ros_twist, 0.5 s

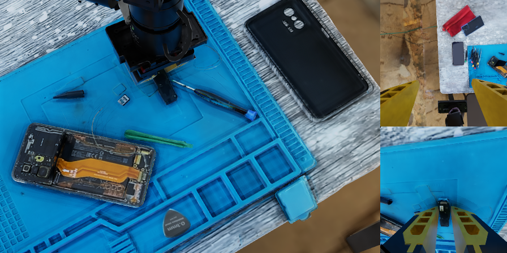R 339 -83 17, 0 6 -100, -5 -100 -6, 22. L 275 443 307, 46 -1 -89, -2 -100 0, 94. Camera 56 30 667, 28 -16 -95, -50 -87 0

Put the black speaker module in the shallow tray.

right_twist: {linear: {x: 0.003, y: -0.001, z: 0.071}, angular: {x: 0.01, y: -0.01, z: -0.01}}
right_gripper: {position: 0.014}
left_twist: {linear: {x: 0.000, y: 0.000, z: 0.000}, angular: {x: 0.00, y: 0.00, z: 0.00}}
left_gripper: {position: 0.094}
